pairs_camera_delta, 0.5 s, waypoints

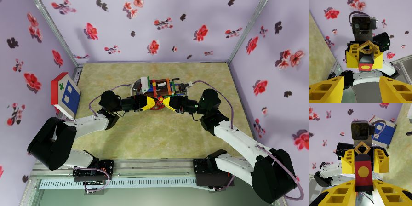R 49 -3 665, -98 -15 13, 10 18 98, 20. L -10 -3 676, 99 -9 -6, -8 -19 -98, 44. Camera 847, 0 -50 -86

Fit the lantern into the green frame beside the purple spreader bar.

R: position x=+0 y=+0 z=+0 rotation rx=+0.1 ry=+0.0 rz=+0.0 grip=-20 | L: position x=+26 y=-13 z=-5 rotation rx=+1.2 ry=-0.3 rz=-2.6 grip=+1
